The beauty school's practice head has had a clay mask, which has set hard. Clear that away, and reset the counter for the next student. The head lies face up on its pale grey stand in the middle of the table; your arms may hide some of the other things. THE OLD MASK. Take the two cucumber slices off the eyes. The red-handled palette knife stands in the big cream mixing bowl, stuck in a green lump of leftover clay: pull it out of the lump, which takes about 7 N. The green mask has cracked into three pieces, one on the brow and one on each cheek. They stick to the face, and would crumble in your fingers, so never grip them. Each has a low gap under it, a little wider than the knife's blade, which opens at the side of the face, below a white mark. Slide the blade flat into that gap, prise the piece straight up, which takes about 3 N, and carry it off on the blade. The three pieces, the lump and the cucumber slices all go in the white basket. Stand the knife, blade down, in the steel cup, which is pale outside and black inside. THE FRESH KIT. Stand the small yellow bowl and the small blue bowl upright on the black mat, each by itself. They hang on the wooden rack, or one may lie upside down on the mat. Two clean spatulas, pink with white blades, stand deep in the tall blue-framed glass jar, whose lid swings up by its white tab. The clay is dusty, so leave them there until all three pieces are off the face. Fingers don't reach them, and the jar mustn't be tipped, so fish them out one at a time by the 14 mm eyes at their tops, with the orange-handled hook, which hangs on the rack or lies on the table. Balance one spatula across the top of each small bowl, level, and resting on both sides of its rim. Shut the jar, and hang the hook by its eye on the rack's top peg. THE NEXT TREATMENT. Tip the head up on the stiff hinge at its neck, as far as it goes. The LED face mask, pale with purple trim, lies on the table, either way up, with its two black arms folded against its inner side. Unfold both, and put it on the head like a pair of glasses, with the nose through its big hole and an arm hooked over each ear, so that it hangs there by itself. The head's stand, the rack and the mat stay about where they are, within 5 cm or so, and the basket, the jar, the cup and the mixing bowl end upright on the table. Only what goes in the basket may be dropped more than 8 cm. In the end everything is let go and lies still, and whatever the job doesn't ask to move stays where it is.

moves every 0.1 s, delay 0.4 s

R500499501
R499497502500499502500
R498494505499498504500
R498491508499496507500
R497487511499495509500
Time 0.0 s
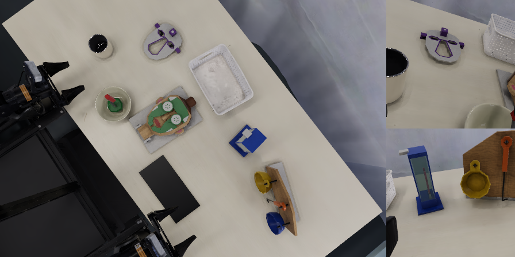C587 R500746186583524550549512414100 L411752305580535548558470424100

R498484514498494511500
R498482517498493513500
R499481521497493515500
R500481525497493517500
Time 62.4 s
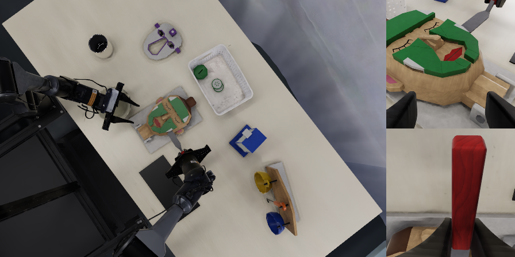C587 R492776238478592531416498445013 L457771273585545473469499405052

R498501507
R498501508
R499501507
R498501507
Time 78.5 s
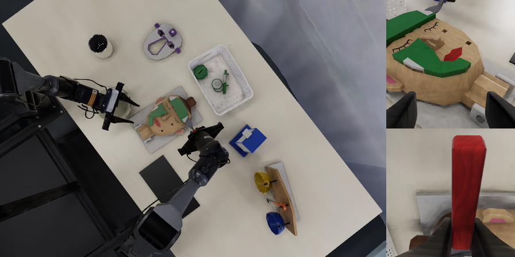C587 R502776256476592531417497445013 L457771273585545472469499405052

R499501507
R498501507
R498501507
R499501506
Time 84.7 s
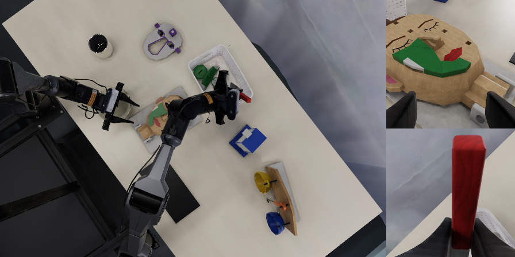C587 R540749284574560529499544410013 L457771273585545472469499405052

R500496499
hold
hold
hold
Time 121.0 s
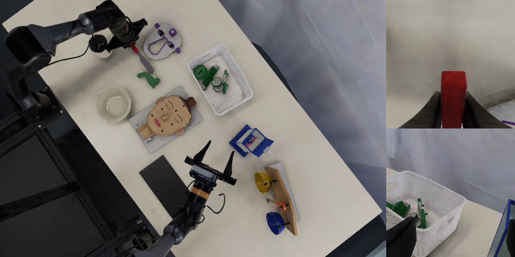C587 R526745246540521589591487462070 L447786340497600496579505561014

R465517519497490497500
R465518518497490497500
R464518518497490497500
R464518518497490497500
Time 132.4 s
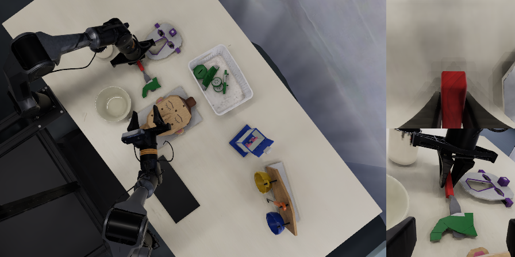C587 R467766278487531594593470522070 L453792325502599490588503548014

L499502497
L499501498
hold
hold
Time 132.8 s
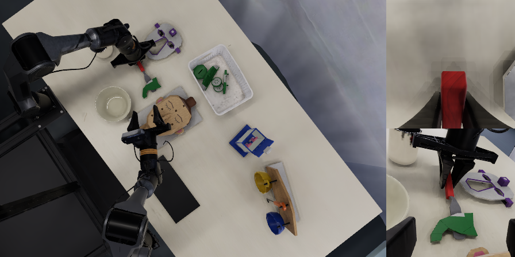C587 R467766278487531594593470522070 L453792325502599490587503548014

hold
L500498500496501498490
L500496500492501496490
L500496499486501492490
L500495501482500490490
L500492500483501491490
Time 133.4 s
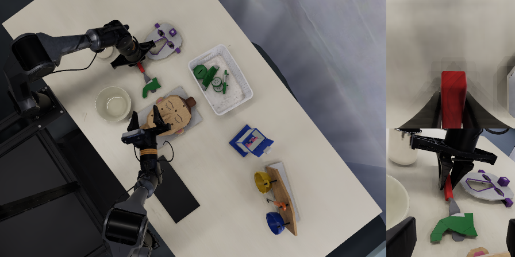C587 R467766278487531594593470522070 L453792324502599489587503549013

L502487498486501493490
L504482499492502495490
L505480500495501497490
L505479501498501498490
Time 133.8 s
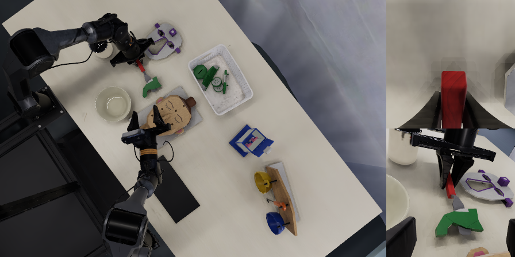C587 R467766278487531594593470522070 L453792323512596474587503549014

L505476502
L505481503
L503486503
L501491503
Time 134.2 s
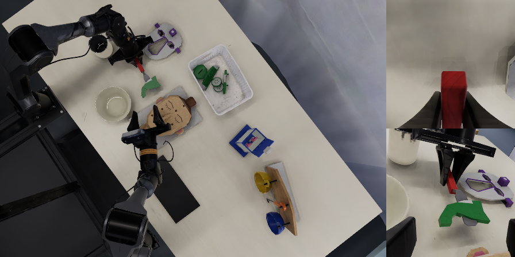C587 R467766278487531594593470522070 L454788322514593467587504548014

L501493503
L501493503
L501493503
L501494503
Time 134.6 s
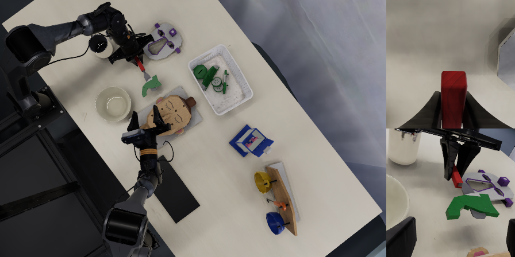C587 R467766278487531594593470522070 L455785322515593466587504549014

L500496503
L499498503
L499500502
hold
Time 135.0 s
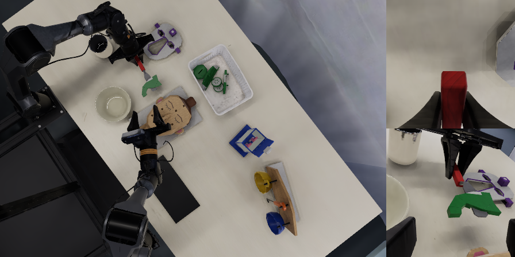C587 R467766278487531594593470522070 L455784322515593466587503549014

hold
hold
R510498490499503499460 L505494501500499499490
R520496479499507497460 L509487501
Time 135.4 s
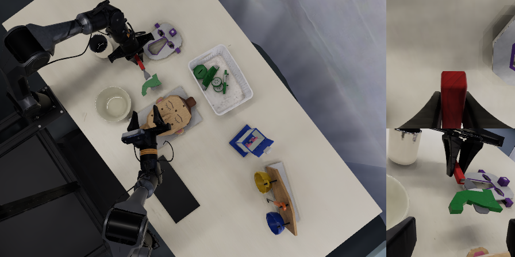C587 R467766278487531594593470522070 L455783323515593466587503549014

R529495470498510496473 L512482501500497498490
R532494467497511495491 L514480500500497498490
R532494467497511495500 L515481499500496498490
R531495467496511495500 L518481498500496498490
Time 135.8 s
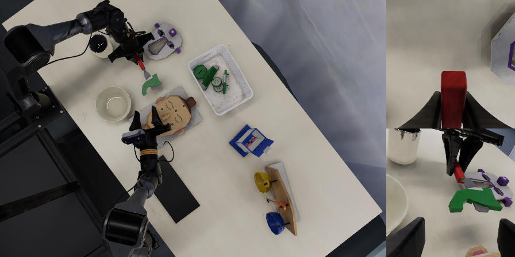C587 R469766275490532594593469521037 L456782323516593467587502549014

R531498466496511495500 L523483497500495498490
R531499465495511495500 L527485497500494497490
R531499465495511495500 L531490498500492497490
R531498465495511495500 L534496498499491497490
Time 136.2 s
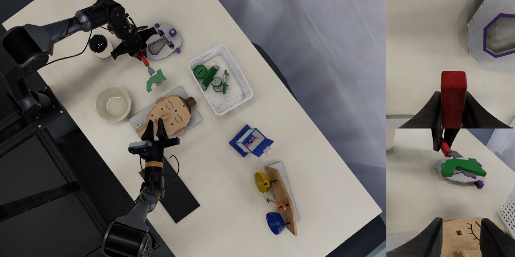C587 R478763267501533594593465511028 L460776325520593468585500552014

R531499465495511495500 L537500499499491496490
R530499464495511495500 L539500499499491495490
R529499464495511495500 L540499500500490495490
R527500465495510495500 L540499500500490495490
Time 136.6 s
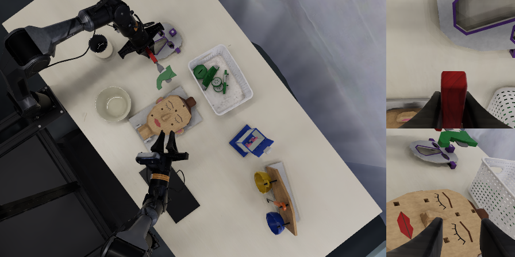C587 R489760255516535592591459500028 L470771326525593472581496558014

R526500465494510495500 L540499500500490495490
R525500465494509496500 L540499500500490495490
R525501465494509496500 L540500501500490494490
R525503465494509496500 L540500501500490494490
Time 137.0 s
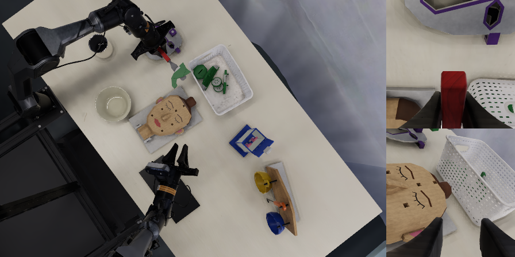C587 R500758244531536588588454488028 L481770326531592475575492565013

R525504465495509496500 L540500501501490495490
R525504465495509496500 L540499501501490495490
R525503466495509496500 L537497503505493495490
R524502467495509495500 L535495505509496495490
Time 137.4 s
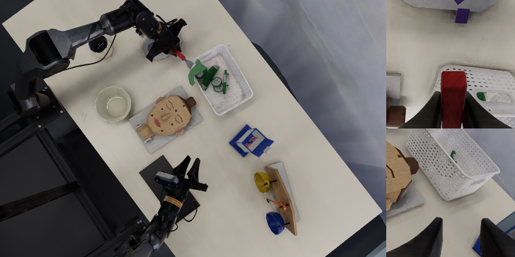C587 R509756234542537583584450480028 L491769327537590478569489572013

R524503467495509495500 L527492507515502496490
R524504467495509495500 L520490508519506497490
R524505468496509495500 L514489508521509498490
R524507468496509496500 L513488509522511498490
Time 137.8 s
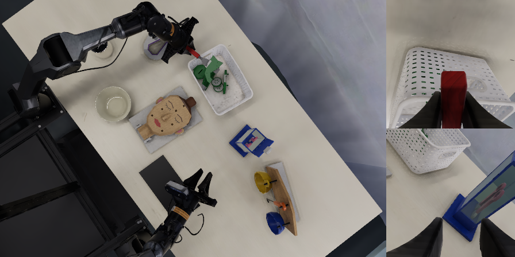C587 R518756223553538576579445472028 L503768328543589485562483577013

R524507468496509496500 L513488509523512498490
R525507469496509496500 L514487509523513498490
R526506469497509496500 L514487508523513498490
R527505470497509495500 L514486508524513498490
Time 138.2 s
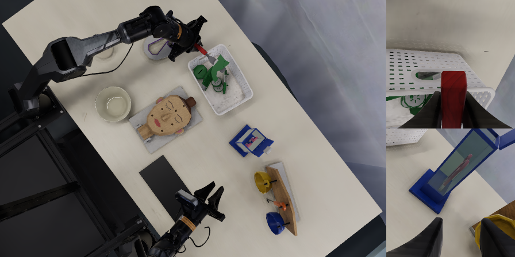C587 R528756212564537567571439465028 L508764331544590499566468568014

R528504469497509495500 L514486507524513498490
R528504469496509495500 L515485505524513497490
R529504469496510495500 L515482502524513497490
R529504468497510495500 L515480499524514496490
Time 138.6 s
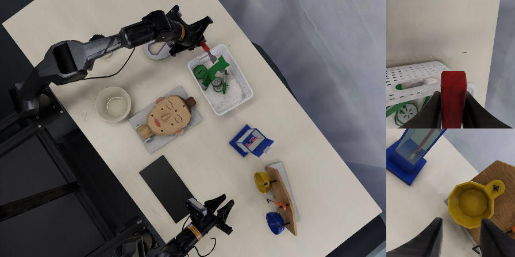C587 R536758201573536558564435460028 L511760334546588514574454549014

R529504467497511495500 L513482494524514497490
R529503466497511495500 L513483491524514498490
R529503467497511495500 L513484489523514498490
R529504467497511495500 L512483488523514498490
